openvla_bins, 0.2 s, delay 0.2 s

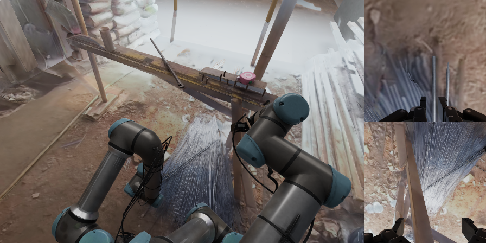R 258 36 723, -1 22 98, -100 0 -1, 87. L -212 472 1272, 3 65 76, -62 -58 52, 22. Camera 1284, 2 -67 -74

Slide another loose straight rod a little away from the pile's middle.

128 128 128 128 128 128 254 128 130 131 128 128 128 63
